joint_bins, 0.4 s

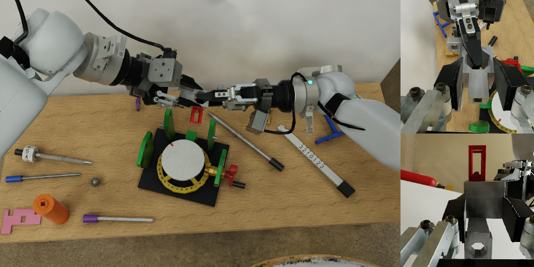R joints 6 55 -50 59 -76 45 67, 516 19 521, -6 99 15, -26 -16 95, 36. L joints -22 -42 39 -88 -33 13 66, 511 28 542, 1 -75 -67, -95 20 -23, 34. Camera 129 45 1214, 41 -3 -91, -6 -100 0

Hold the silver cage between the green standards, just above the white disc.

129 126 127 125 123 129 135 134 129 128 128 128 128 128 128 0
